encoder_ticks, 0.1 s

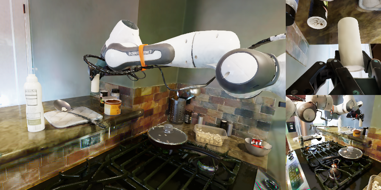R joints -9 50 18 -46 -23 141 11, 939 -17 339, 71 -5 -70, 7 100 0, 39. Camera 225 481 447, 61 -77 -21, -77 -63 8
1942,2619,2254,1526,1784,3654,2175,39

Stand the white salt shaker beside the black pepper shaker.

1942,2615,2250,1517,1783,3657,2178,0
